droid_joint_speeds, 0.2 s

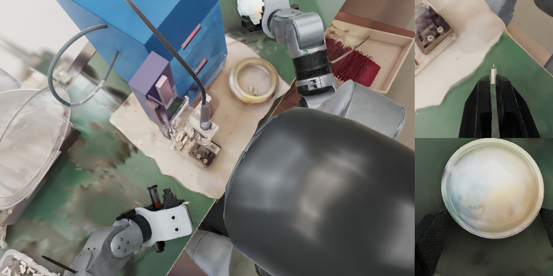R joints -15 -13 -48 -10 10 72 -4, 228 -386 11, 48 -44 -76, -68 -74 0, 79. L joints -86 63 -125 -7 -17 -29 -22, 147 61 38, -28 -61 -74, -73 63 -25, 4. Camera 98 51 718, 11 -18 -98, -85 -53 0

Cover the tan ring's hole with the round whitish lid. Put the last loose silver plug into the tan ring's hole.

[0.00, 0.00, 0.00, 0.00, 0.00, 0.00, 0.00, 0.09, 0.71, 0.01, 0.16, -0.22, 0.00, -0.12, 1.06, 1.00]
